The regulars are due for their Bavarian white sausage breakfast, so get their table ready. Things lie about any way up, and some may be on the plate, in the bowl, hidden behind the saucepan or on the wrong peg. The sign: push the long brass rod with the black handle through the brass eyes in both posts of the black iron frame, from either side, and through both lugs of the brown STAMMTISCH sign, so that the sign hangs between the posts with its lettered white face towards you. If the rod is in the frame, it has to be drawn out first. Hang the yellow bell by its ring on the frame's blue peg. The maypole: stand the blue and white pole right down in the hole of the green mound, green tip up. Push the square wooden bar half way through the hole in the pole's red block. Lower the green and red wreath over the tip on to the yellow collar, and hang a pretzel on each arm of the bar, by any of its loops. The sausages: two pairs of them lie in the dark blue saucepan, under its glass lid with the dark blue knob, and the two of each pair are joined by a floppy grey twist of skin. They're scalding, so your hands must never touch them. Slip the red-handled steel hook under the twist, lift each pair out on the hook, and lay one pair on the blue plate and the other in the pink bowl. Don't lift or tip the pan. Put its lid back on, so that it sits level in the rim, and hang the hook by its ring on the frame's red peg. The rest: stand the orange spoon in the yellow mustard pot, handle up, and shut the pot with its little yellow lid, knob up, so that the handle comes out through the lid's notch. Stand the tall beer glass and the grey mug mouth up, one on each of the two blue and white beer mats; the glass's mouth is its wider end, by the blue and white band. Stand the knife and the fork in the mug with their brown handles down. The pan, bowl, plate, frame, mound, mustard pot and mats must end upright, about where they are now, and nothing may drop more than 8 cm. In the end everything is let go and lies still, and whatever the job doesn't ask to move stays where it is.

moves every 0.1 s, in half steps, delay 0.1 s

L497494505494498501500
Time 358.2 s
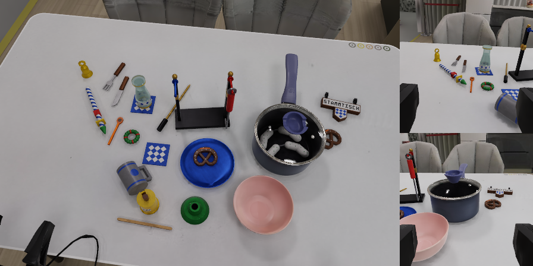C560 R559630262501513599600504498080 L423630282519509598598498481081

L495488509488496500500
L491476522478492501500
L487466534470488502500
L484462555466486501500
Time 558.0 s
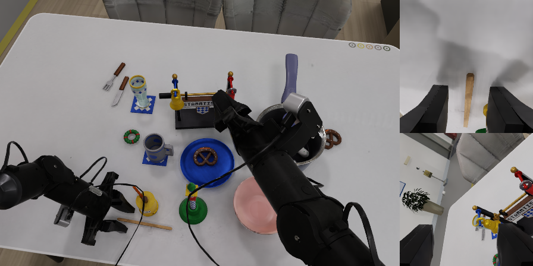C560 R512601323463524590554584500050 L458672292549586488517504598030

L500502500500500500470
L500502500498500500485
hold
hold
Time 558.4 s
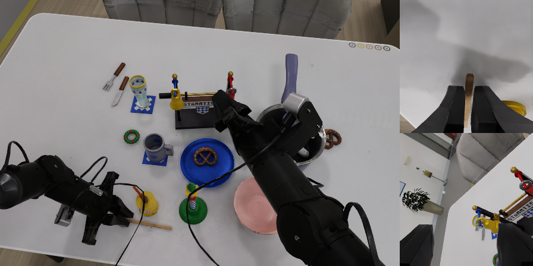C560 R512601323463524590554584500050 L459672293549586488517504598005

hold
hold
hold
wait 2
R502504498494500503500 L498474498
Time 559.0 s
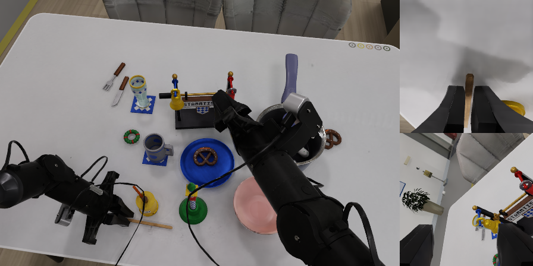C560 R512601323463524590554584500050 L459672293549586488517504599005

R501510496489500506500 L497448496
R501518490479500511500 L493426483
R500520488472502516500 L490414471
R500514488478502513500 L490436473
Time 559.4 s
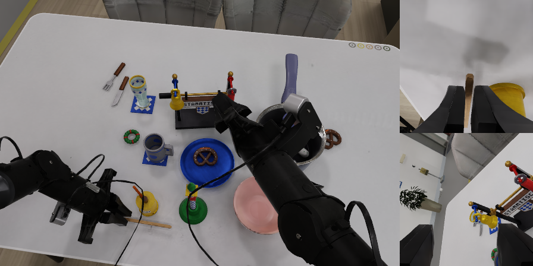C560 R512603322462529588552585494050 L458665291549586487516505598005

R500516486476502514500 L495436495502498498496
R500518484472504514500 L500428514504494497496
R500520484470504515500 L502424524506492497496
R497528480464506515500 L510432541510490499496
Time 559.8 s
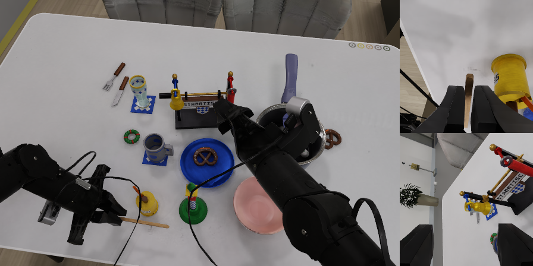C560 R512607320461538584545587481050 L458654290550586488516505599005

R497534476460506516500 L519442558512490498496
R496536472456506519500 L523460563512490498496
R494538471455506521500 L527478557510490499496
R491540469453506521500 L529492532506494499496
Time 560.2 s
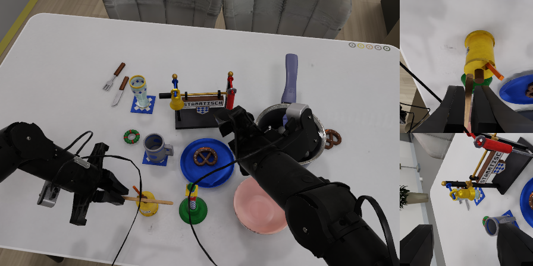C560 R512611317460551576537585462050 L461646299551586494511500599005

R489542467451506521500 L529494516506496499496
R489544467451506521500 L524492511506498499496
R489544469451508521500 L518492512508498499496
R489542469451508521500 L510492515508498499496
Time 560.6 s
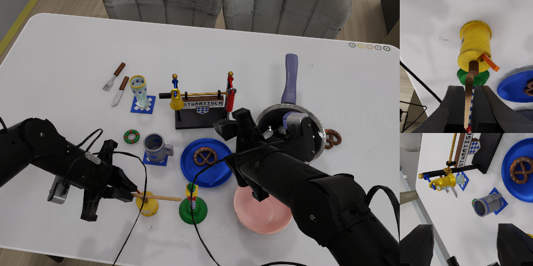C560 R511615312456563564526577442050 L465646299550586494510501599005

R487542468450508519500 L506492515508496499496
R485542466450506519500 L504492516508496499496
R485542464448506520500 L504492516508496499496
R484540460448506520500 L504492516508498499496
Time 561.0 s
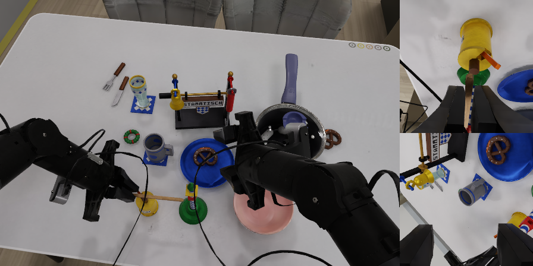C560 R510620309453571552515565425050 L466646299550586493510502599005

R484540458446506520500 L504492516508498497496
R481540454446506520500 L502492512508498497496
R481538454444506520500 L501494508
R479538453445506522500 L501496504
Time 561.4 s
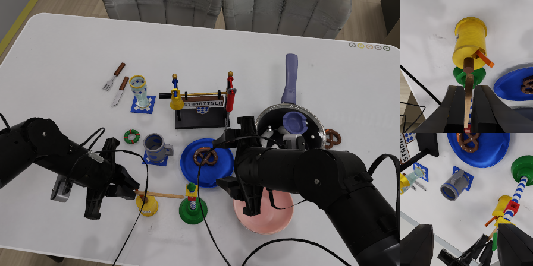C560 R509624306449577539505548412050 L466646301550586496510499600005

R477536451443506523500 L500496502
R473534451445504522500 L500496500
R473530453450502519500 L502496500
R473522455456500517500
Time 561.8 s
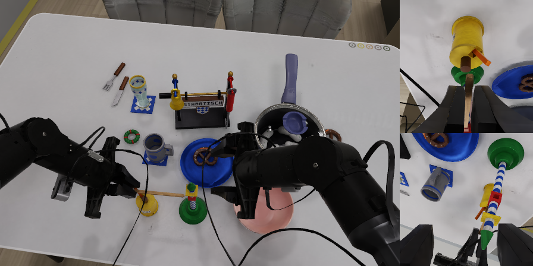C560 R507628303444579525496528404050 L466646301551586497510498599005

R474518457462500516500
R474516459462500516500
R476516459466498515500
R476514459468498513500
